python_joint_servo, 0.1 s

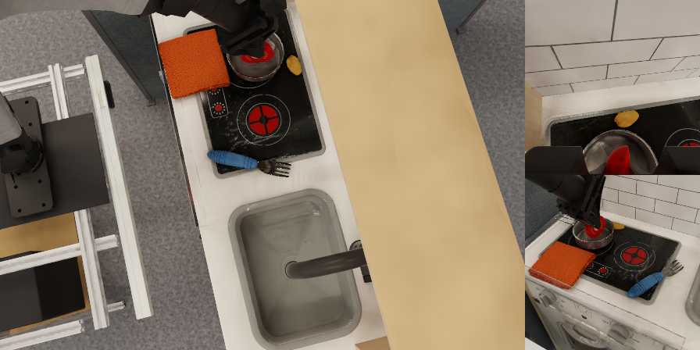R joints 19 107 65 -12 24 19, 421 85 43, 64 -20 -74, -18 -98 11, 20. Camera 350 -251 793, 4 16 -99, 97 -23 0
arm.servo_j([0.329, 1.866, 1.138, -0.207, 0.414, 0.329])
arm.gripper.move(0.020)

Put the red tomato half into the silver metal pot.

arm.servo_j([0.327, 1.879, 1.130, -0.198, 0.405, 0.324])
arm.gripper.move(0.000)
